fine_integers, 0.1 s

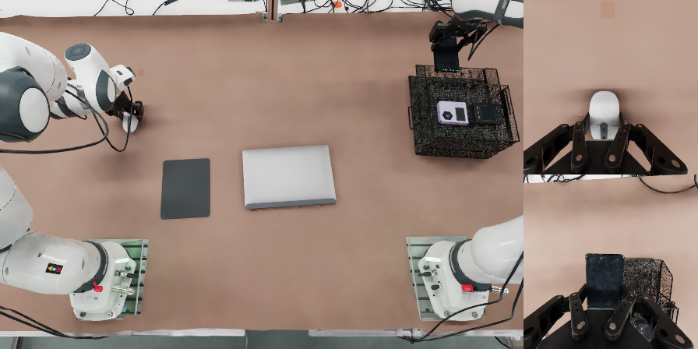R 650 -545 205, -1 -3 -100, -10 -99 3, 73. L 523 521 10, 0 0 -100, -1 -100 0, 58. Camera -48 35 1022, 32 1 -95, -1 -100 -1
64961,-54534,20458,31037,-1555,-90,7284,52312,52139,967,31409,-172,18,5795

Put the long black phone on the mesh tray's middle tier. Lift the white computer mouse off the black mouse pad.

66595,-57717,20038,31399,-1271,-6,3187,52088,52085,1363,31391,-158,26,1736
